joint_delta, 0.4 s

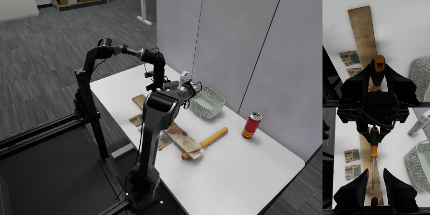R joints 27 105 -73 41 46 -80, 331 -21 142, 8 60 -80, 99 -15 -1, 37. L joints -30 114 -90 0 68 -109, 345 106 110, -2 -1 -100, 99 -13 -2, 34. Camera -171 -643 840, 43 61 -67, 82 -58 1

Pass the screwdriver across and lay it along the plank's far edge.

R500500500500500500499 L500498508510487499481
